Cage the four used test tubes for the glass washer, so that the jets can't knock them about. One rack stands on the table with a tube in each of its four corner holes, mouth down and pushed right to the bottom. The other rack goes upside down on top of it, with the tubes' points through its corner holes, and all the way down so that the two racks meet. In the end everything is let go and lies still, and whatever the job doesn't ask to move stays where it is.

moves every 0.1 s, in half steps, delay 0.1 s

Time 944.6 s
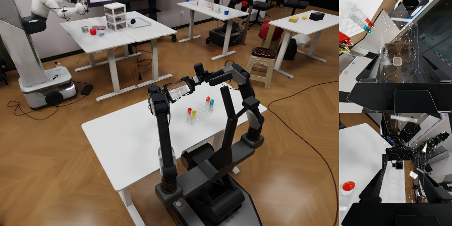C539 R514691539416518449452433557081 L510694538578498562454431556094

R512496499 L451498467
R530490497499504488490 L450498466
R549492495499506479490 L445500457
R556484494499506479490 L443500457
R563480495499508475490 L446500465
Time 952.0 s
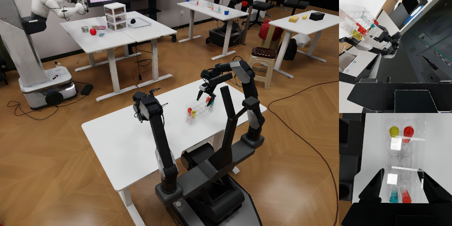C539 R554720541457581461433500574092 L491694525578498563453431555094

R502502501
hold
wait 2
R503492504
R506482505
R514462513
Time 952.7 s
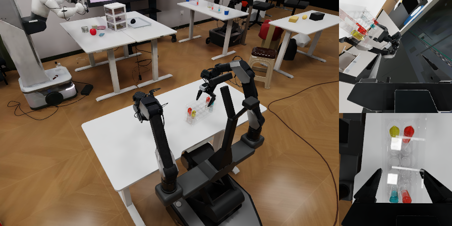C539 R555719541457581461433500574093 L491694525578498563453431555094

R518444518
R522426524
R524418528
R514448520
R503480513
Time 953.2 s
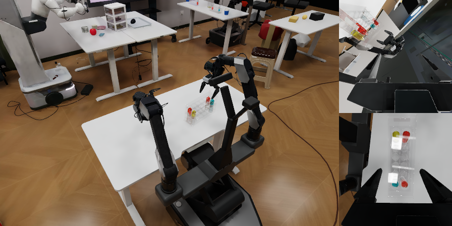C539 R559704546457582462433499574093 L491694525578498563453431555094

hold
hold
hold
hold
hold
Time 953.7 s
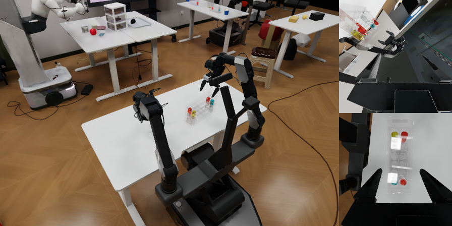C539 R560704546457582461433500574093 L491694525578498563453431555094

hold
hold
hold
hold
hold
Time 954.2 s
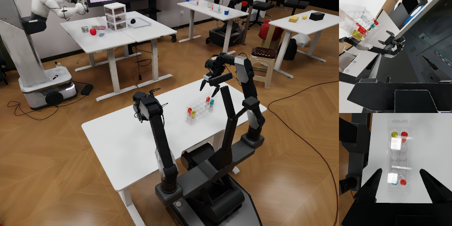C539 R560704546457582461433500574093 L491694525578498563453431555094

hold
hold
hold
hold
hold
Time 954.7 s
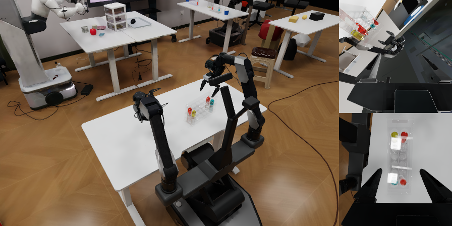C539 R560704546457582461433500574093 L491694525578498563453431555094

done
